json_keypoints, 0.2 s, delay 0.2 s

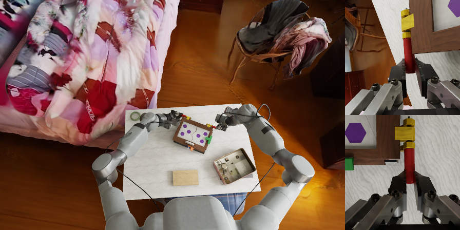R 578 -256 90, 16 30 -94, 90 -45 1, 12. L 686 -40 86, 44 -61 -66, -63 31 -71, 12. Camera 49 49 1391, 44 -2 -90, -6 -100 -1
{"right": {"points": [559.0, -292.4, 202.6, 563.2, -249.2, 89.6, 592.0, -263.5, 89.8]}, "left": {"points": [632.6, 32.6, 164.9, 675.5, -35.2, 74.2, 695.8, -45.4, 97.1]}}

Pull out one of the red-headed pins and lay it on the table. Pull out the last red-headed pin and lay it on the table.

{"right": {"points": [555.8, -298.4, 202.6, 565.6, -257.8, 89.7, 583.5, -266.7, 89.8]}, "left": {"points": [636.1, 39.7, 164.7, 682.9, -30.0, 78.4, 695.5, -36.3, 92.6]}}
